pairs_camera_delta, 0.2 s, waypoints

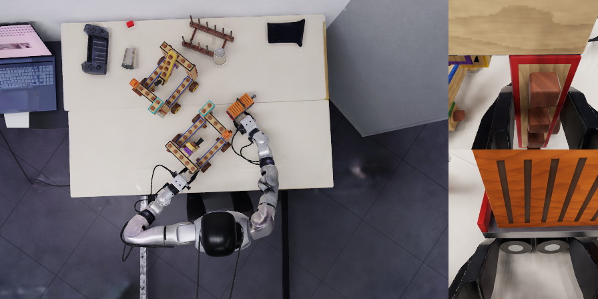R 66 -149 1497, -58 -67 47, 77 -64 3, 55. L -126 81 1379, 68 -67 29, 71 71 -3, 31. Camera 1505, 0 -5 -100

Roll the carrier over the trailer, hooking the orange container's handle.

R: position x=-10 y=+1 z=+0 rotation rx=-0.4 ry=-0.1 rz=-1.9 grip=-41 | L: position x=+0 y=+0 z=+0 grip=-31
